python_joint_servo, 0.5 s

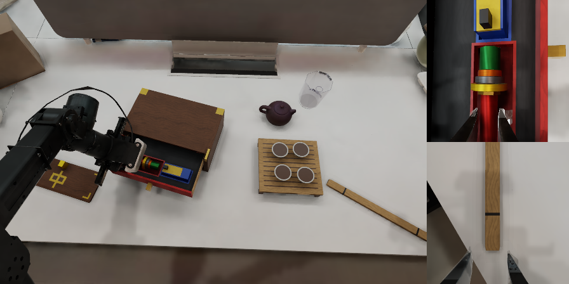R joints -57 124 101 -79 -25 -119, 257 -575 60, 23 38 -89, 86 -51 0, 34. L joints -1 117 95 -60 27 105, 420 221 77, 9 -47 -88, -95 24 -22, 18. Camera 154 -3 750, 44 2 -90, 5 -100 0
right.servo_j([-0.999, 2.168, 1.755, -1.376, -0.434, -2.084])
right.gripper.move(0.034)
left.servo_j([-0.015, 2.044, 1.655, -1.044, 0.478, 1.837])
left.gripper.move(0.018)

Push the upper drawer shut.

left.servo_j([-0.013, 2.042, 1.657, -1.048, 0.478, 1.838])
left.gripper.move(0.025)
